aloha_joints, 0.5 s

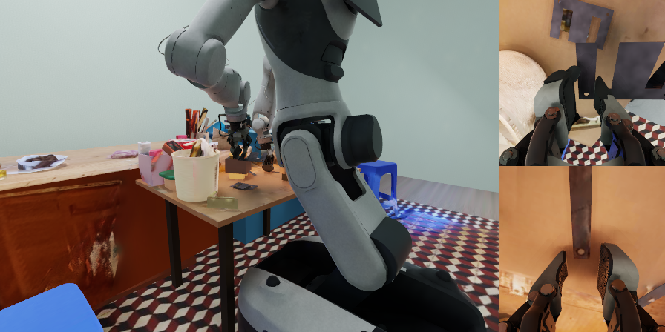R joints -9 -92 -95 -57 -102 5 -27, 316 -254 12, -21 -7 -97, -30 95 0, 30. L joints 84 -48 -35 -122 71 -4 -63, 186 97 161, 15 -28 -95, -90 -44 -1, 13. Camera -515 811 352, 66 -71 -23, -74 -68 0
[1.471, -0.836, -0.610, -2.123, 1.239, -0.063, -1.107, 0.11, -0.151, -1.598, -1.651, -0.993, -1.786, 0.083, -0.467, 0.25]

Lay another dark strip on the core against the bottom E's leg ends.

[1.471, -0.836, -0.610, -2.123, 1.239, -0.063, -1.107, 0.00, -0.151, -1.598, -1.651, -0.993, -1.787, 0.083, -0.467, 0.00]
